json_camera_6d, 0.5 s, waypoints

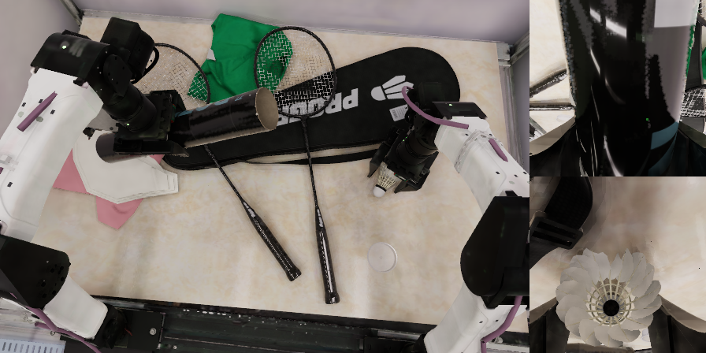R 280 5 782, -2 29 96, 83 54 -15, 62. L -159 -76 642, 13 26 96, 3 -96 26, 62. Camera 776, -1 -26 -97
{"right": {"position": [0.280, 0.005, 0.782], "rotation": [0.557, -0.791, 0.252, 0.830, 0.537, -0.149], "gripper": 0.062}, "left": {"position": [-0.159, -0.076, 0.642], "rotation": [-0.991, 0.008, 0.136, 0.028, -0.965, 0.261], "gripper": 0.062}}

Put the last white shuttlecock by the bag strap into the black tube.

{"right": {"position": [0.280, 0.004, 0.782], "rotation": [0.560, -0.791, 0.246, 0.828, 0.540, -0.150], "gripper": 0.048}, "left": {"position": [-0.159, -0.077, 0.642], "rotation": [-0.990, 0.015, 0.143, 0.023, -0.965, 0.260], "gripper": 0.020}}
